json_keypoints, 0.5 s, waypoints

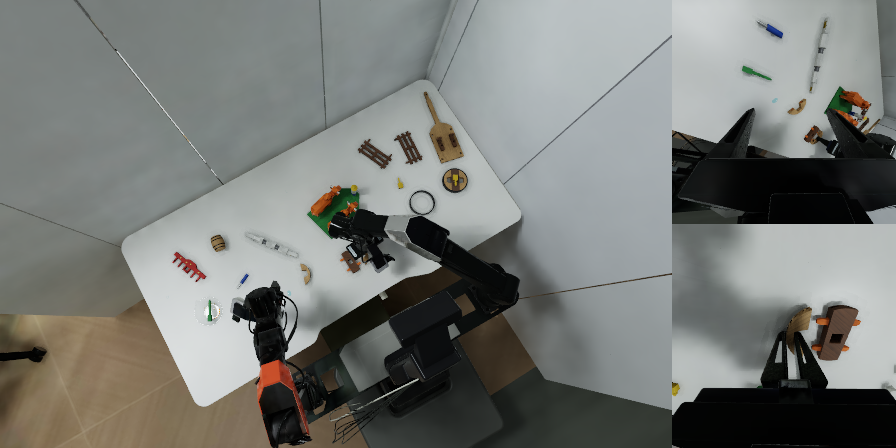R 288 -44 16, -16 -1 -99, -13 99 1, 8. L 277 271 148, 49 -9 -87, 66 -61 44, 90. Camera 119 148 1462, 20 -10 -98, -46 -89 0
{"right": {"points": [307.4, -43.5, 134.1, 289.5, -58.2, 15.5, 285.9, -30.5, 15.9]}, "left": {"points": [218.3, 282.6, 252.4, 313.4, 237.6, 172.6, 241.0, 305.3, 124.3]}}

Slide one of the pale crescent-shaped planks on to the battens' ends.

{"right": {"points": [307.2, -38.7, 133.6, 289.5, -49.2, 14.9, 286.5, -29.4, 15.3]}, "left": {"points": [218.3, 282.5, 252.3, 313.6, 237.3, 172.7, 240.8, 305.4, 124.1]}}
